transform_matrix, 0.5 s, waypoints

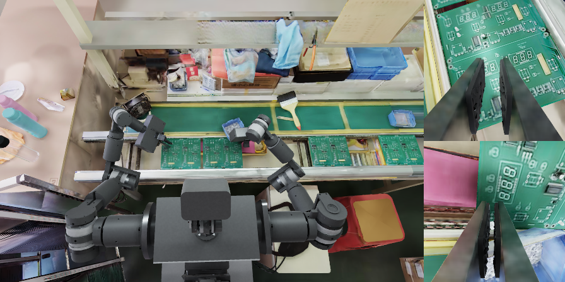R 435 -180 140, 11 19 -98, -14 97 17, 3. L 406 181 176, -16 -59 -79, -94 33 -5, 11. Camera -28 -3 1302, 37 -3 -93, -2 -100 2
right matrix: -0.984 -0.144 0.106 0.435 -0.122 0.974 0.189 -0.180 -0.130 0.173 -0.976 0.140; gripper: 0.003
left matrix: -0.288 -0.944 -0.162 0.406 -0.741 0.327 -0.586 0.181 0.606 -0.049 -0.794 0.176; gripper: 0.011

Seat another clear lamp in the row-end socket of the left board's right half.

right matrix: -0.979 -0.154 0.136 0.443 -0.146 0.987 0.061 -0.180 -0.143 0.040 -0.989 0.129; gripper: 0.000
left matrix: -0.289 -0.943 -0.162 0.406 -0.741 0.328 -0.586 0.181 0.606 -0.049 -0.794 0.176; gripper: 0.010
